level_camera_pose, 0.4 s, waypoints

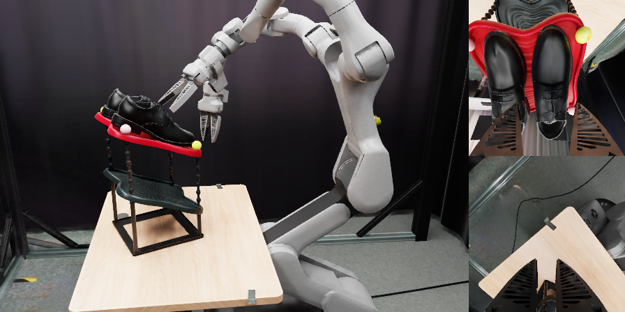R -106 580 1811, -8 99 -11, 83 1 -56, 36. L -216 348 1443, -68 64 -36, 44 -3 -90, 104. Camera 816, 0 34 94, 100 0 0
R474645703492599489583501444036 L446587611432564464544497410104

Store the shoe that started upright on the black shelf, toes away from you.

R473645703492599489583501444037 L447588610430562463546498411106
